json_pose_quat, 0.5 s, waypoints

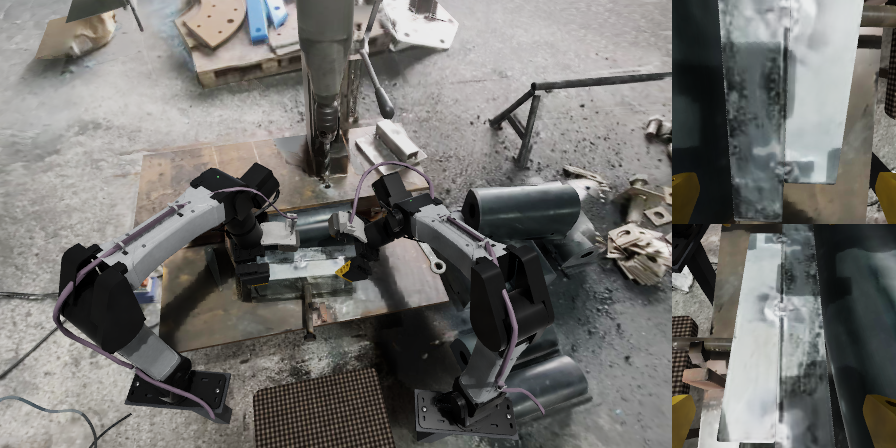R 288 -16 152, -14 78 -62, 98 18 0, 94. L 257 153 157, 3 -13 -99, -98 -21 0, 94. Camera -141 -35 885, 57 3 -82, 8 -100 1
{"right": {"position": [0.288, -0.016, 0.152], "rotation": [0.335, -0.575, -0.691, -0.282], "gripper": 0.094}, "left": {"position": [0.257, 0.153, 0.157], "rotation": [0.044, 0.775, -0.628, 0.053], "gripper": 0.094}}

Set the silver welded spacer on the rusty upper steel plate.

{"right": {"position": [0.275, -0.015, 0.105], "rotation": [0.374, -0.570, -0.666, -0.302]}, "left": {"position": [0.254, 0.148, 0.124], "rotation": [0.034, 0.764, -0.644, 0.025]}}
